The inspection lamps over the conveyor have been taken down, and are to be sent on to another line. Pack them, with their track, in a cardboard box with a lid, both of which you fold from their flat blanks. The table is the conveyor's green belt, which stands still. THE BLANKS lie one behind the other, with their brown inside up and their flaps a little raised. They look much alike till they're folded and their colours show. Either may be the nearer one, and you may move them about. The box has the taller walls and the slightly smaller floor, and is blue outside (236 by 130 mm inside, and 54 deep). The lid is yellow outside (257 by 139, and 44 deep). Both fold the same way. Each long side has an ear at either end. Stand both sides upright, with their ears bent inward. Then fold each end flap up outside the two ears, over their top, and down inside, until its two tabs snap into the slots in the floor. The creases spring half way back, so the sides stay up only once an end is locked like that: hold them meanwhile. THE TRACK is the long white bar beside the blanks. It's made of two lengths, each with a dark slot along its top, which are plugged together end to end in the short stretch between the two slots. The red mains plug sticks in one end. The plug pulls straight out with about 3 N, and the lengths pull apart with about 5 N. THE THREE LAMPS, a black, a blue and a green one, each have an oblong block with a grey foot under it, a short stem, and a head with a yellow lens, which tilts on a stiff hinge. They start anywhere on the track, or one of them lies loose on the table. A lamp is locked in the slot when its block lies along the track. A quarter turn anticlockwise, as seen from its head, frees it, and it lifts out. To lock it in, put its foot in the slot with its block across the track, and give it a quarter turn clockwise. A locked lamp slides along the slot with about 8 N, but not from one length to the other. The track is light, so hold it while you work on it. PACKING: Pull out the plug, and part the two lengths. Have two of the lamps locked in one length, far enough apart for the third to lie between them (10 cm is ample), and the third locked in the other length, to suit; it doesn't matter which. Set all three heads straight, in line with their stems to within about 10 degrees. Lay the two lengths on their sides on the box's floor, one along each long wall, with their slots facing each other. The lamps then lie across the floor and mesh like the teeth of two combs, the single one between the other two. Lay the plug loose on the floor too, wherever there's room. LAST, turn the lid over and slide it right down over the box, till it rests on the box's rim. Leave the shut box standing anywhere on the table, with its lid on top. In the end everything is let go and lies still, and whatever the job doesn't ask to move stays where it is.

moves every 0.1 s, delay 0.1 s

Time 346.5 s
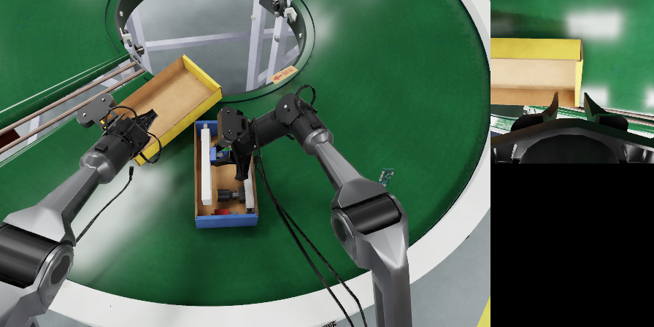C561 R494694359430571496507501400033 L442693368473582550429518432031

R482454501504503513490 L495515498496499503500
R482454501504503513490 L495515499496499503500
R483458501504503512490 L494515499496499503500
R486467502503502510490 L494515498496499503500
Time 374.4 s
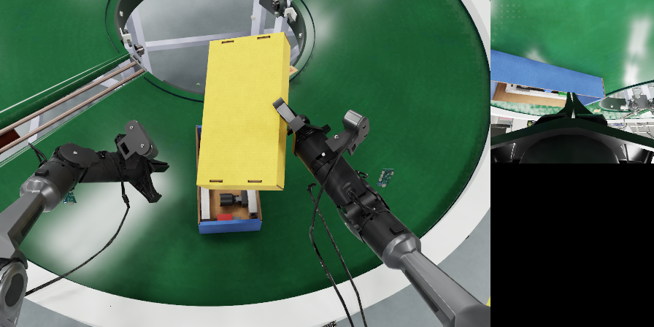C561 R523638355448498585478404484047 L466691351560570539447499585000

R491541515480495513490 L508512490494502496500
R488549518487494496490 L507512491494502497500
R485553517490493491490 L507511491494502497500
R485553516491493490490 L506511491494501497500
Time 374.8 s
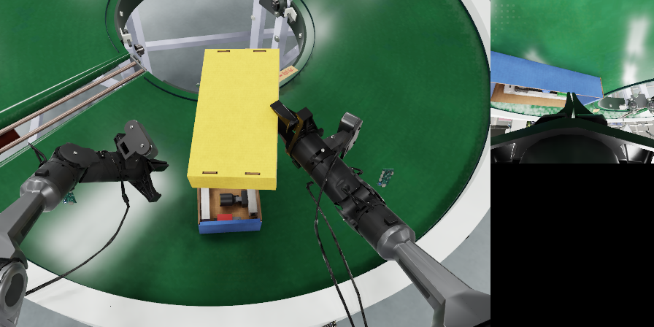C561 R520648358442508581485401499047 L466691352559570540446498584000

R486550514491493492490 L506511492495501498500
R491538511493496495490 L506511491494502498500
R493532508494498497490 L507511490494502498500
R494529507495499498490 L508510489494502497500
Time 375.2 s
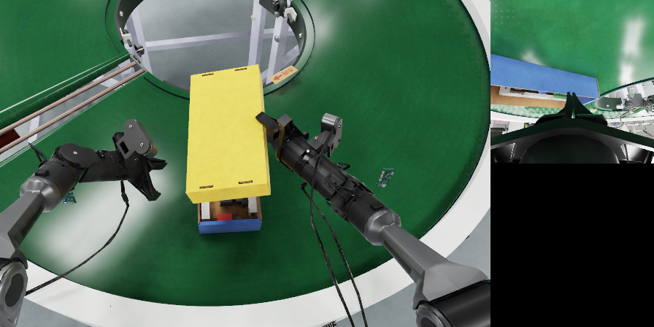C561 R516658360437517576477403502047 L465691353558571541445496584000

R493529507495499498490 L508510490494502497500
R493528505496499497490 L508510490494502497500
R494525504496500498490 L508509489494502497500
R495522504497500498490 L509509489494503497500
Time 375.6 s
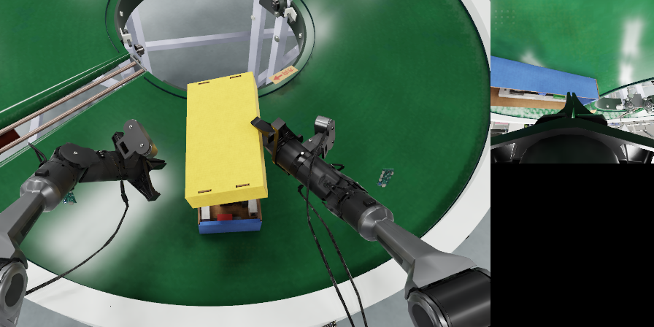C561 R514664360436520574474403503047 L464692353557571542445495583000

R495521504496500499490 L509509489494503496500
R496521504496501499490 L509509489494503496500
R496520504496501500490 L509509490494502496500
R497519504496501500490 L509509490494502496500
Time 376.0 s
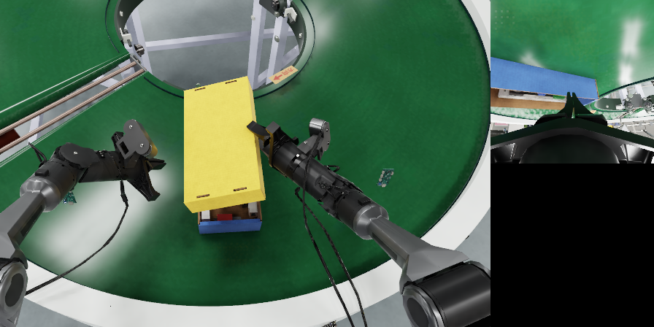C561 R513667360435521573472404503047 L464692353557571542445494583000

R498516504497501500490 L509509490494502496500
R499514504497502500490 L509509489494502496500
R500512504497502500490 L509509489494502496500
R500512504497502501490 L509509489494503496500
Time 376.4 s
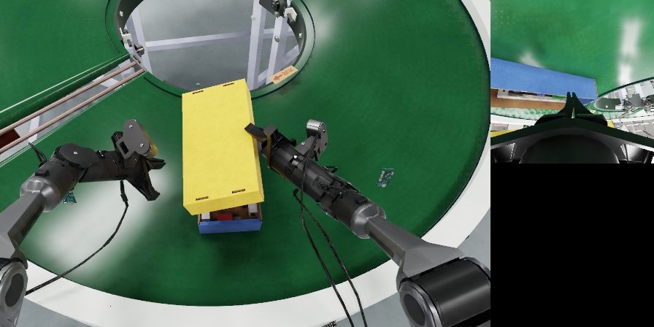C561 R512668360435522573471404503047 L464692354556571542445494583000

R501512504497502501490 L510509488494503496500
R501511504497502501490 L510509488493503496500
R501511504496503501490 L509509489493502496500
R501512504496503501490 L510509488493502496500
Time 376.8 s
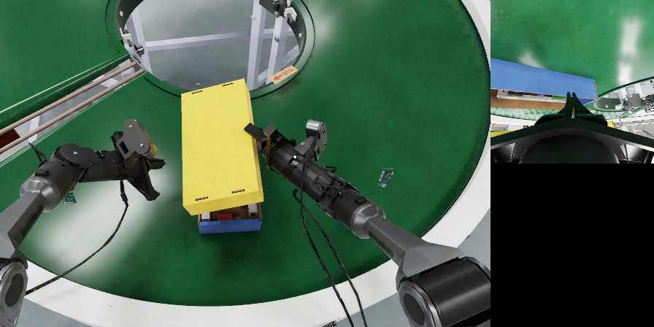C561 R512668360434521572472404503047 L464692354556571542445494583000

R501512504496503500490 L509509489494502496500
R502512504496503500490 L510509489494503496500
R502512504496502500490 L510509488494503496500
R502512504496502500490 L510509488493503496500
R502512504496503500490 L510509488493503496500
R502512504496503500490 L510509488493502496500
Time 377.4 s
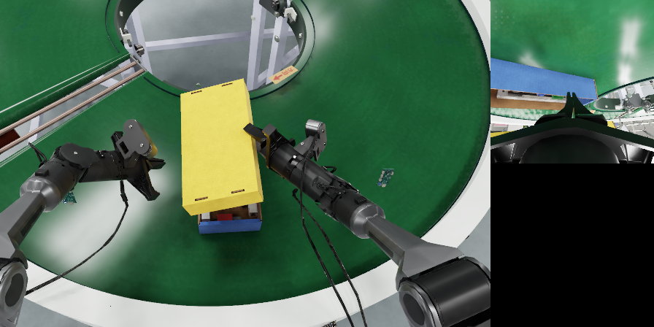C561 R512668360434521572472404503047 L464692354556571543445494583000

R502512504497503500490 L509509489494502496500
R503512504496503500490 L509509489494502496500
R503512504496503500490 L510509488494503496500
R502512504496503501490 L510509488493503496500
R502513504496503501490 L510509488493503496500
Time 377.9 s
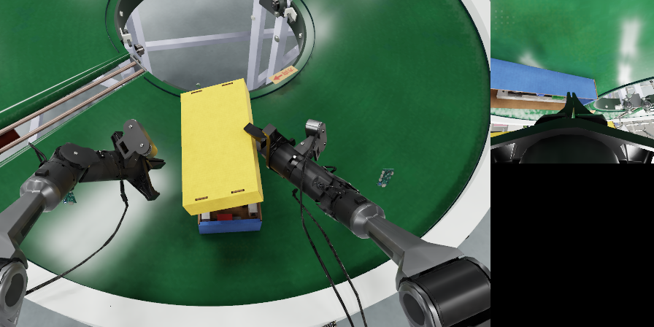C561 R512668360434521572472404503047 L464692354556571542445494583000

R502513504496503500490 L510509488493502496500
R502512504496503500490 L509508489494502496500
R502512504496503500490 L509508489494502496500
R502513504496503500490 L510509488494503496500
R502513504496503500490 L510509488493503496500
R502512504496503500490 L510509488493503496500
R502521504495503500490 L510509488493502496500
R502530504495503500490 L509508489494502496500
R502536504495503500490 L509508489494502496500
R502538502495503501490 L510509488494503496500
R502536502495503501490 L510509488493503496500
R502535502495504501490 L510509488493502496500
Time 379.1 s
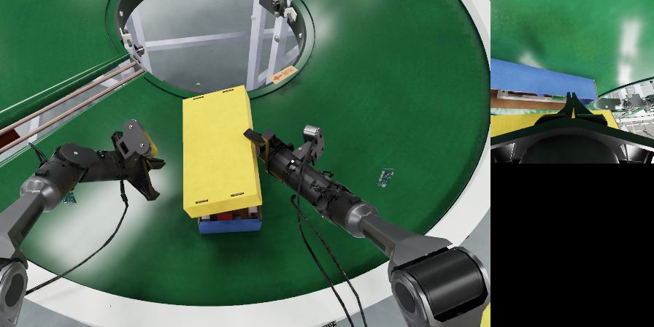C561 R512676361435523573472404505047 L464692354556571542445494583000

R502532501496503500490 L510508489493502496500
R502530500496503500490 L509508489494503496500
R502527500497502500490 L510508489494503496500
R502521500497502500490 L510508489494503496500
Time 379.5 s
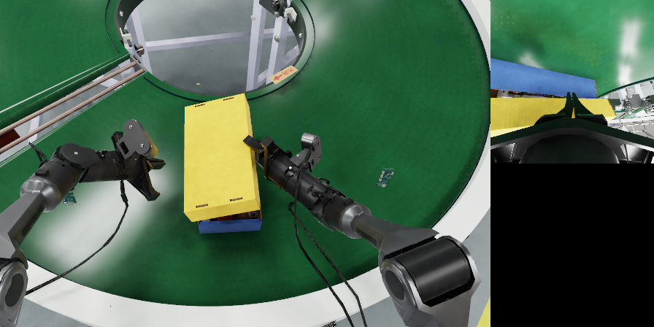C561 R512682361436524573472404507047 L464692354556571542445494583000

R502520500497502500490 L509508489494502496500
R502520500497503500490 L510508489494502496500
R502521500497503500490 L510508489494503496500
R502522500497502500490 L510508489494503496500
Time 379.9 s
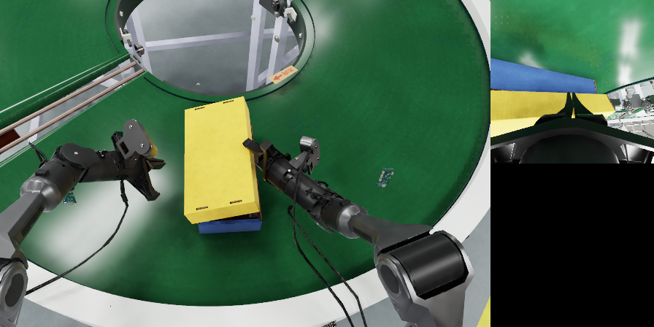C561 R512684361436524573472404507047 L464692354556571542445494583000

R503521499497502500490 L510508489494503495500
R503518499497502500490 L510508489494503495500
R503515500497502500490 L509508489494502496500
R503513500497502500490 L509508489493502496500
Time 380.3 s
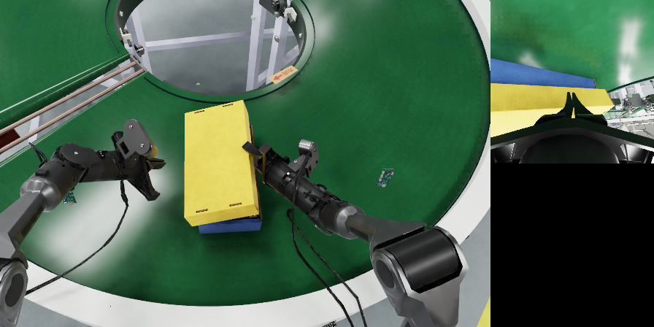C561 R512686360435524573472404507047 L464692354556571543445493583000

R503513500497503500490 L509509489493502496500
R503513500497503500490 L510509488493502496500
R503513500497502500490 L509508489494502496500
R503513500497502500490 L509508489494502496500
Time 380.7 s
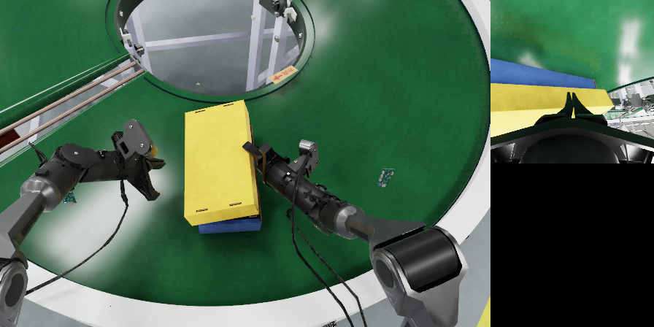C561 R512686361436524573472404507047 L464692354556571542445494583000

R503513500497502500490 L510509488493503496500
R503513500497502500490 L510509488493503496500
R503513500497502500490 L510508488494503496500
R503513500497502500490 L509508489494502496500
R503510500498502499490 L509508489494502496500
R502508499 L509509489493502495500
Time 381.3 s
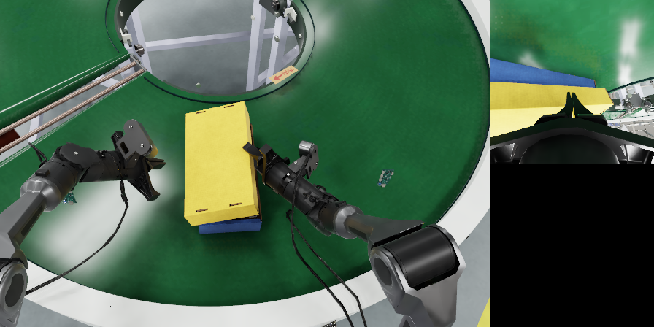C561 R512688361436524573474404509047 L464692354556571542445493583000

R501506499 L510508489493502495500
R500506499 L510508488493502496500
R500505499 L509508489494502496500
R500505499 L509508489494502496500
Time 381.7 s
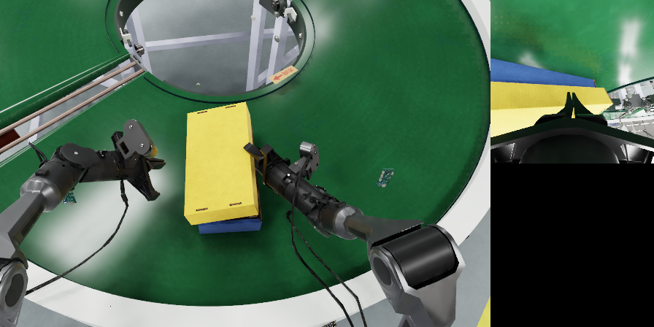C561 R512688361437524574474404509047 L464692354556571542445494583000

R500505499 L510509488494503496500
R500505499 L510508489493503496500
R500505499 L510508488493503496500
R500505499 L510508489494502495500
R500505499 L509508490494502496500
R500505499 L509508489494502496500
R500504499 L510508489493502495500
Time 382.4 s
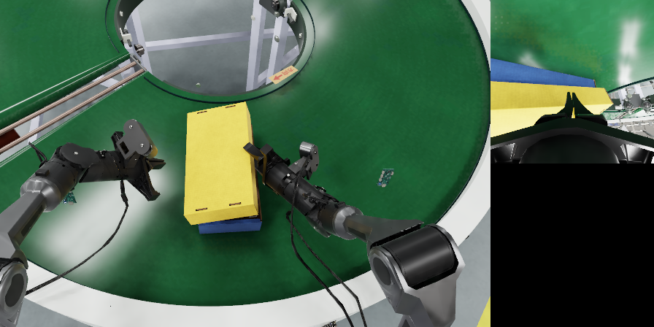C561 R512688361437524574474404509047 L464692354556571542445494583000

R500504499 L510508489494503496500
R500504499 L510508488494503496500
R500504499 L509508489494502496500
R499501499500498498490 L509508489494502495500
R499497499502497498490 L510508488493503495500
R499496497502497498490 L510508488493503496500
R499495495502497498490 L509509489493502496500
R499497492502498498490 L509509490494502496500
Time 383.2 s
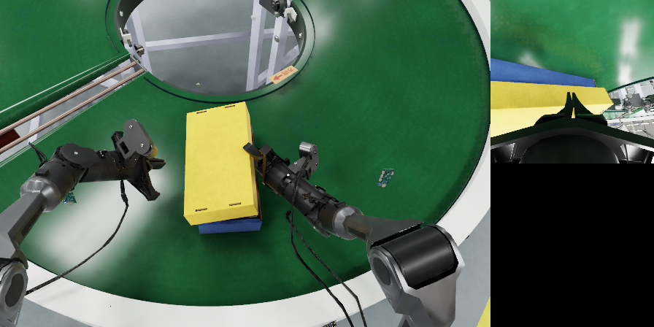C561 R512688361437524574474404508047 L464692354556571542445494583000

R500497489502498498490 L509508489494502496500
R499499487502498498490 L509508489494502496500
R499500487502498498490 L510508489493502495500
R500503489504498499490 L510508488493503495500
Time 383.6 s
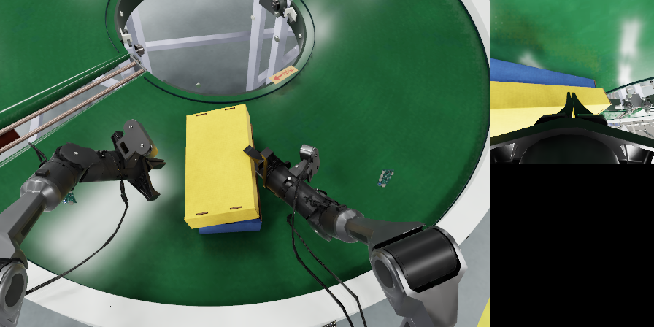C561 R513688359437523574474404508047 L464692354556571542445494583000

R500506490506498499490 L510508488494503496500
R500508492506498499490 L509508489494502496500
R501505496505499502490 L509508490494502496500
R503498499502500506490 L509508489493502496500
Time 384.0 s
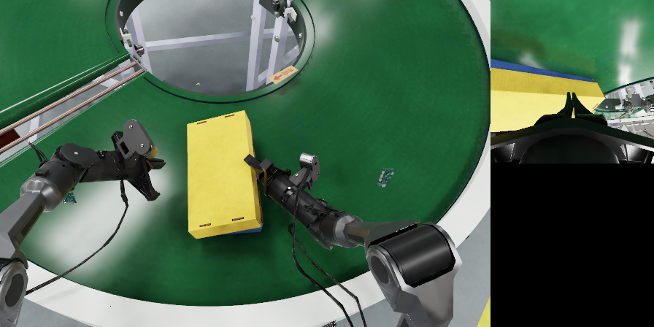C561 R513691356435521574469405500047 L464692354556571542445494583000

R506498500500500506490 L510509488493502495500
R507499501498500506490 L510508489494503495500
R507501501498500506490 L509508489494503496500
R507503501497501506490 L509508489494502496500
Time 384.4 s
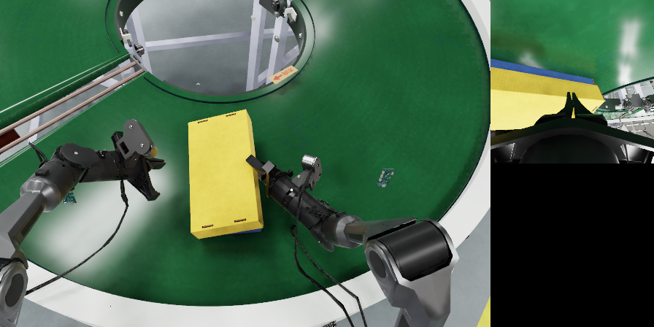C561 R514691356434518573471404497047 L464692354556571543445493583000

R506503500497501506490 L509508489493502496500
R505503500496501505490 L509509489493502496500
R505503500496501505490 L510508488493503496500
R504503500496501504490 L509508489494502496500
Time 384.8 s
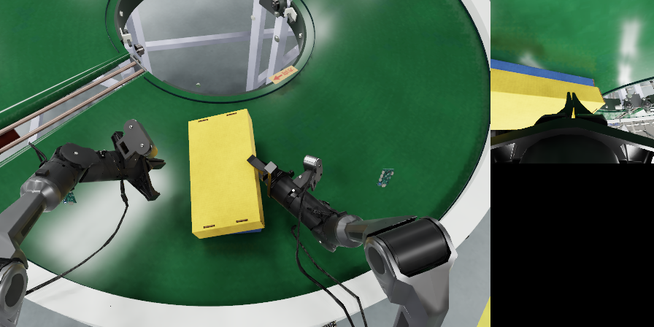C561 R515691356434516573472404496047 L464692354556571542445494583000

R504503500496501504490 L509508489494502496500
R504503501495502504490 L509508489494502496500
R504503500495501504490 L510508489494503495500
R504503500496501504490 L510508489494503495500
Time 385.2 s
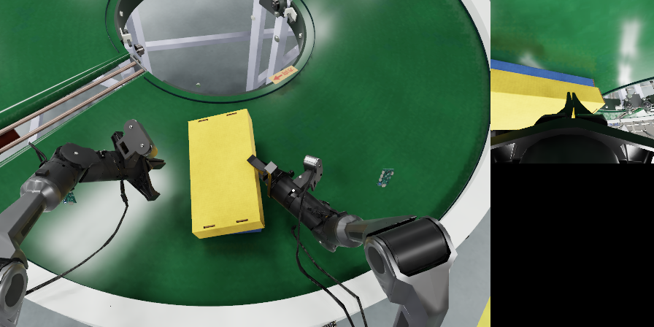C561 R515691356434516573472404496047 L464692354556571543445494583000

R504503501496502504490 L508508490494502496500
R504503500495501504490 L508509490494502497500
R504503500495501504490 L507509489494502497500
R504503501495502504490 L507509489494502497500
R504503501495502504490 L507509490494503497500
R504503500495501504490 L507509490494503497500
R504503500496501504490 L507509490494502497500
R504503501495502504490 L507509490494502497500
R504503500495501504490 L507509490494502497500
R504503500496501504490 L507508490494502497500
R504503501495502504490 L507509490494502497500
R504503500495501504490 L507508491495502497500
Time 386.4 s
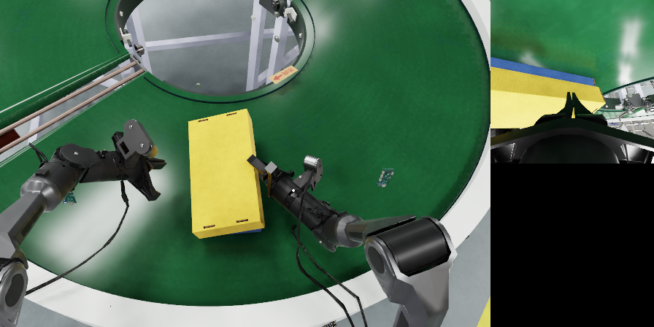C561 R515691356434515573473404496047 L465692353557571542445495583000

R504503500496501504490 L506508491495502497500
R504503501495502504490 L506507492495502498500
R504503501495502504490 L506507492495502498500
R504503500496501504490 L506507492496502498500
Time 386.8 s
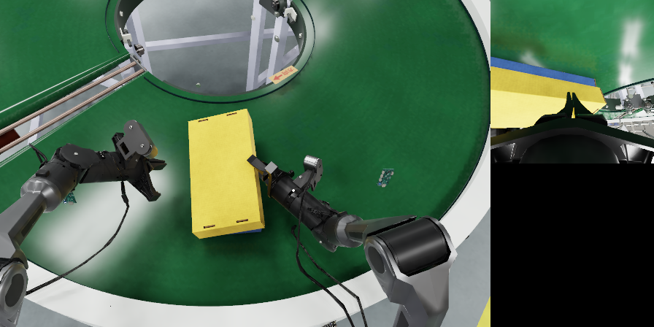C561 R515691356434515573473404496047 L465692353557571542444495583000

R504503500496501504490 L506507492496503498500
R504503500495501504490 L506507492496503498500
R504503500495501504490 L506507493496502498500
R504503501495502504490 L506507493496502498500
R500493501499500506490 L515515487493504496500
R496483501503499508490 L524522482491505495500
R496484501502499508490 L528525482492505496500
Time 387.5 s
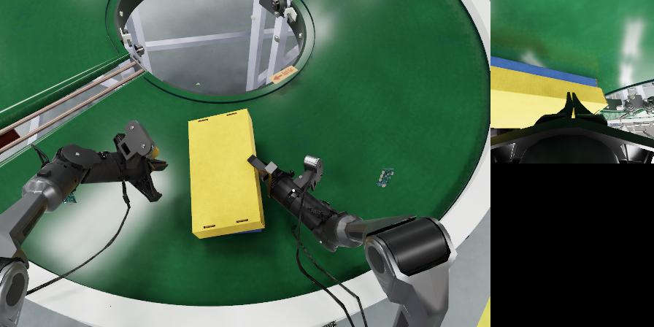C561 R515691356434515573473404495047 L467694352558571540445498584000

R496484501502499508490 L528524485494504497500
R497485501501499508490 L525521489496502498500
R497485501501499507490 L523521492496501498500
R497485501501499507490 L521516492497502498500
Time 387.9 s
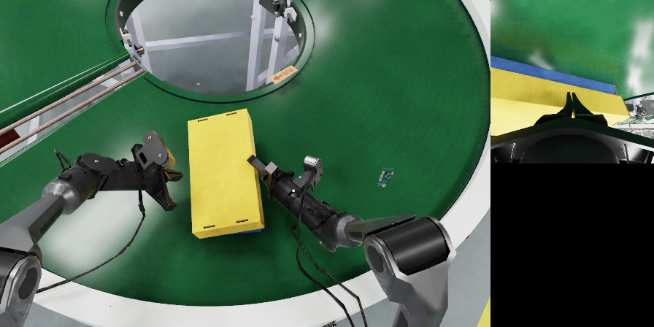C561 R514691356434515573473404495047 L475699350560571536447501585000

R497485501501499507490 L519512493497502498500
R497485501501499507490 L518509493497502498500
R497485501501499507490 L519508493497502498500
R496486501502499507490 L517506492497503498500
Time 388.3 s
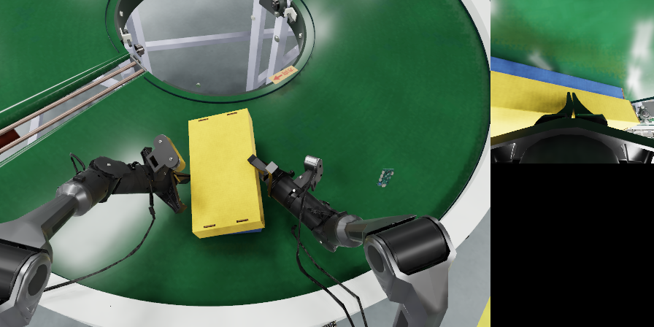C561 R515691356434515574474404496047 L478702350560571537446501584000

R496486501502499506490 L515504491496504497500
R496485500503499505514 L514502490496504497500
R496485500503499504511 L513501491497504497500
R496485500504499504508 L513500491497504497500
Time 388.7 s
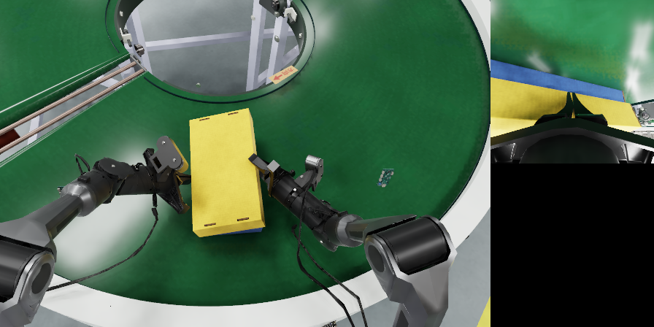C561 R515689356434513574477403497057 L479703350559572537446501584000

R497488500503499503500 L512500491497504497500
R505491493502499501500 L511500492497504497500
R512494485502500499500 L511501492497504497500
R510495486 L511500492497504497500
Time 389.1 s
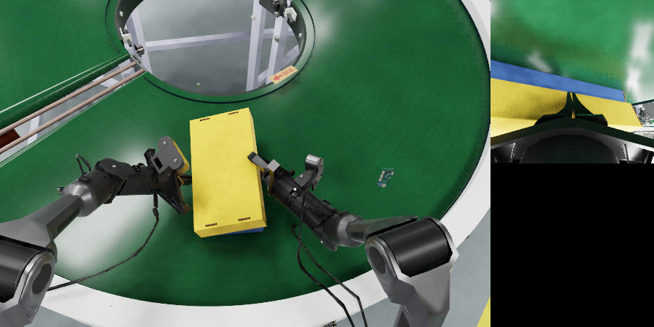C561 R515689354433514573477403497057 L480703350559572537447501585000

R513495486502500499500 L511500492497504497500
R514494487 L510500492497503497500
R515495486502500500500 L510500493497503497500
R510494490 L509501493497503497500
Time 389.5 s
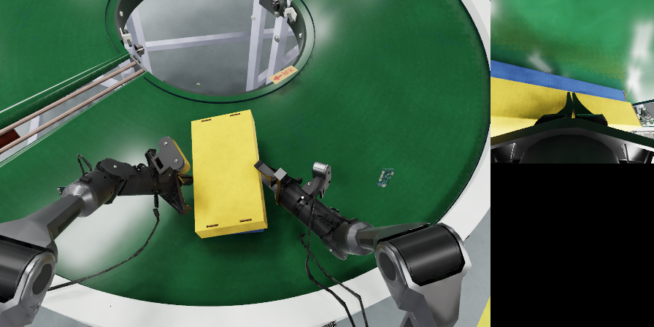C561 R520690350433517573474404498057 L480703350559572536447501585000

R508493491503501501500 L509500493497503497500
R507491493504500501500 L509500493497503497500
R508491493504500501500 L508501493497503497500
R509492493504501501500 L508501494497503497500
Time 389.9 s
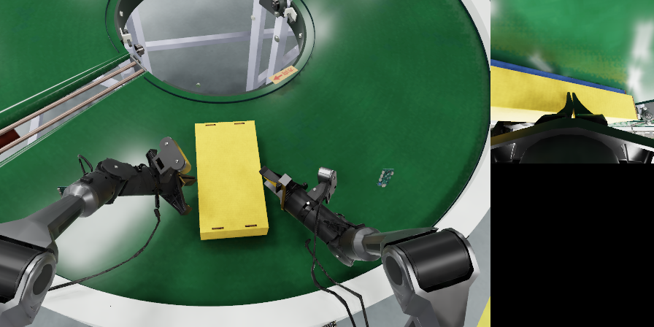C561 R522691348434519572472404499057 L481703349560572536447501585000

R508493493504500501500 L507501494497503497500
R507493493504500501500 L507501494497503497500
R506491494504500502500 L507501494497503497500
R504490496504500503500 L507501494497503497500
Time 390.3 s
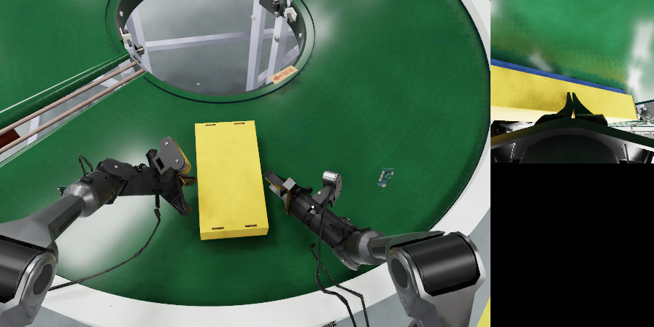C561 R524691346434521573470405499057 L481703349560571536447501585000

R502490498504500503500 L507501493497503497500
R501490499504500503500 L507501493497503498500
R501491499504500503500 L506500495498503498500
R501492499504500503500 L505500495498502498500
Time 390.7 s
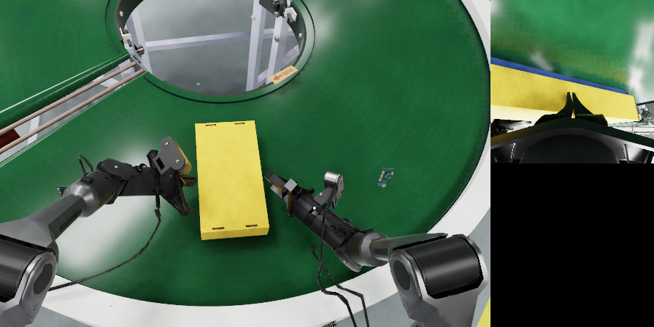C561 R524691345434520573469405499057 L481703349561571536447503585000

R501492499504500503500 L505501495498503499500
R501492499504500503500 L505501495498502499500
R501492499504500504500 L505501496498502498500
R501492499504500504500 L505501496498503499500
R500490500504500504500 L505501495498503499500
R500490500504500504500 L504500495498502498500
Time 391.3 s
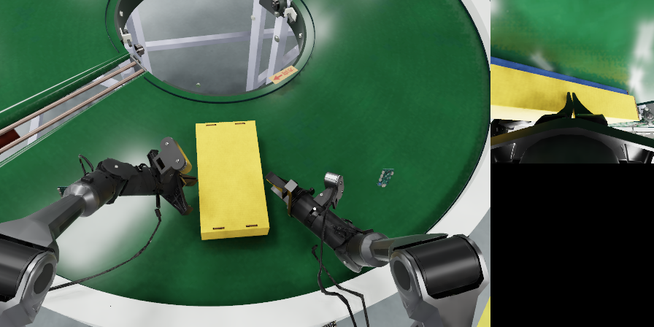C561 R525691345435521573469405499057 L481703349561571535448503585000

R500490500504500504500 L504501495498502499500
R500490500504500504500 L504501495498502499500
R500490500504500504500 L504501495498502498500
R500490500504500504500 L504501495498502499500
R499490501504500504500 L504501495498502499500
R498489501504499504500 L504501495498502498500
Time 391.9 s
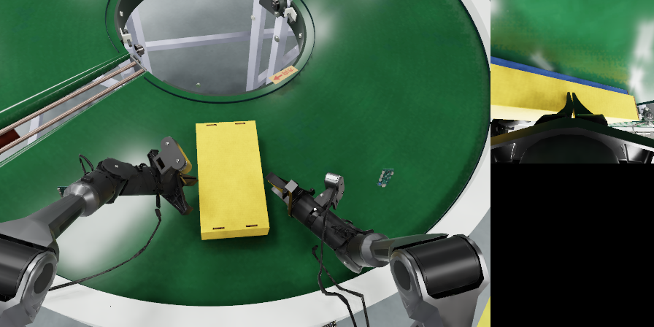C561 R525691345435521573469405500057 L481703349561571535447503585000

R498489501505499504500 L504501495498502499500
R498489501505499504500 L504501495498502499500
R498488501505499504500 L504501495498502499500
R497488500504499504500 L504501495498502499500
R497489500504499504500 L504501495498502499500
R497489500504499504500 L504501495498502499500
R497489500504499504500 L504501495498503499500
R497489500504499504500 L504501495499503499500
R497489500504499504500 L504501495
R497489500504499504500 L504501496
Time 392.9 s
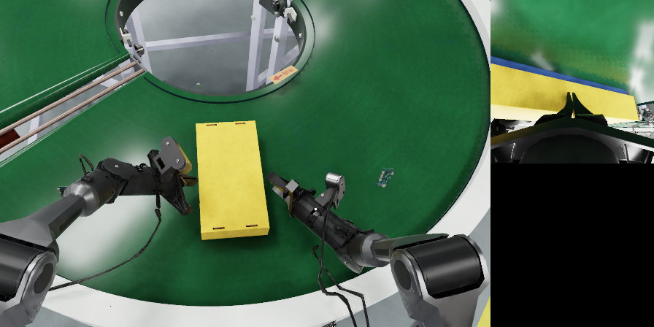C561 R525691345435521573469405500057 L481703349561571535448503585000

R504482495505499505500 L496489497499501499500
R511476490506499506500 L488477499
R516471486506499506500 L489467502499493501500
R516468484507498507500 L492463506499486503500
R515467484507497508500 L503468510499480504500
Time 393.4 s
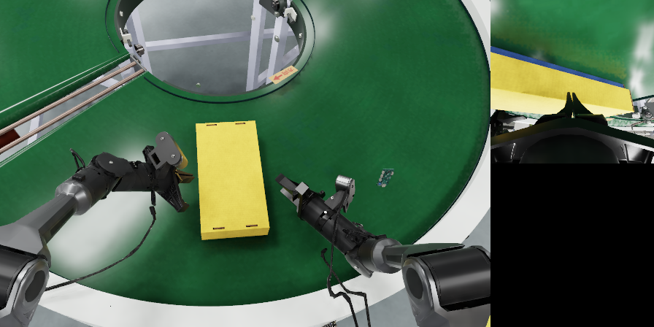C561 R531687342436520574469405499057 L479695349559572536444504583000

R515468483506497508500 L514473513499478505500
R515470483506497507500 L522479516500477504500
R515472483505497507500 L526482518502477503500
R508478489504497506500 L529485518502478502500
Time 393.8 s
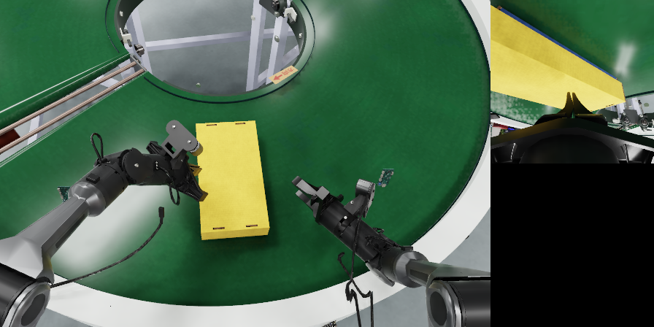C561 R539681337435518574471404498057 L486689350545579542427504569000

R501483494504497506500 L531487518502479501500
R497487497504497506500 L531488517502479501500
R496489498504498506500 L530489515501480502500
R496488499504498506500 L529488515501480503500
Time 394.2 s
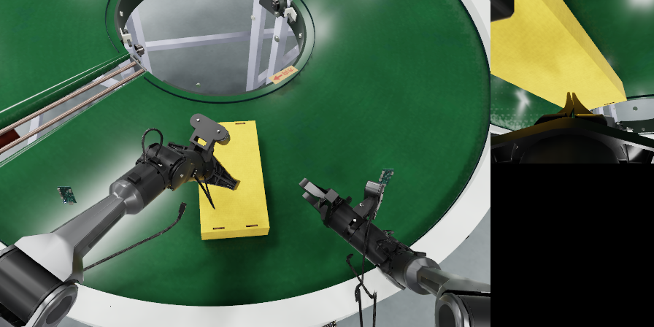C561 R540680336434518573471404497057 L496688352529583547413503549000

R496488499504498506500 L528487515501480504500
R496488499504499507500 L518495513503487503500
R496488499504499507500 L509503511505494501500
R496488499504498506500 L503509511507500500500
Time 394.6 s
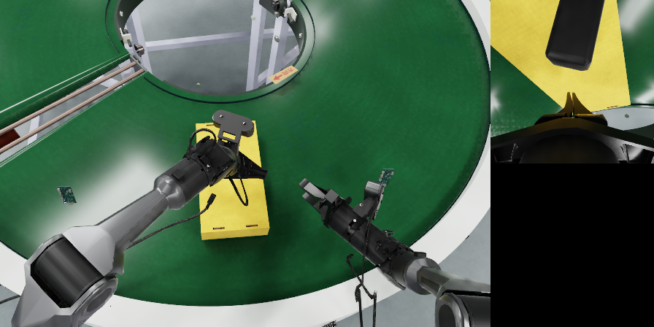C561 R540680336434518573471404498057 L503690353517587546405502532000

R496487500504499506500 L502511512508502500500
R496487500504499507500 L499513508506502501500
R496487500504499506500 L496515505503502503500
R496488500504499506500 L494516501501502504500
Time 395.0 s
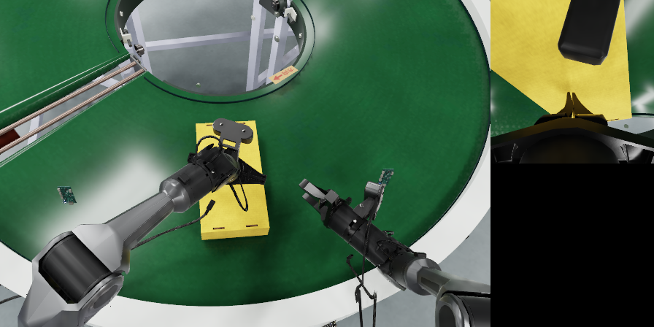C561 R540680336434518573471404497057 L502697352514588545405500530000

R496488500504499506500 L492517500500501505500
R496488500504498506500 L492515500501502505500
R496489500504498506500 L493514501501502505500
R496488500504499507500 L492499500504502502530
R496488500504499507500 L491483500507503500530
R496488500504498506500 L492470501509504498520
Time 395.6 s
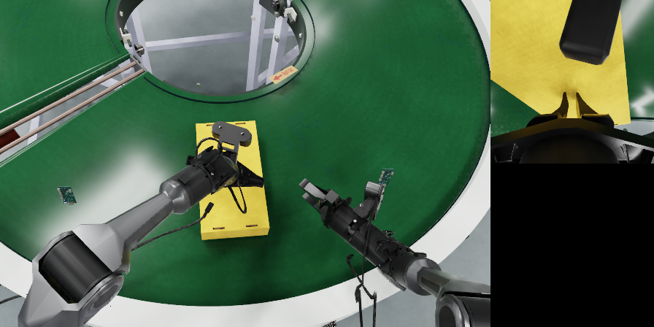C561 R540680336434518573471404497057 L500697351514589544405500530027

R496488500504498506500 L496467505511504497500
R496488500504499507500 L488463502510504497500
R497488500504499507500 L478464497509503499500
R496488500504499506500 L472465494507503500500
